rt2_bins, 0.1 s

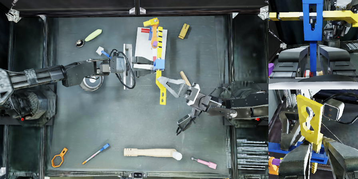R 75 -75 294, 39 91 -11, -10 16 98, 15. L 125 -63 238, -1 -100 1, -100 1 -8, 12. Camera 1 -7 855, 8 2 -100, 0 -100 -2

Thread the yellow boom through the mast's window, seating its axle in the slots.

0 128 128 128 137 128 129 255 128 128 128 128 128 128 255
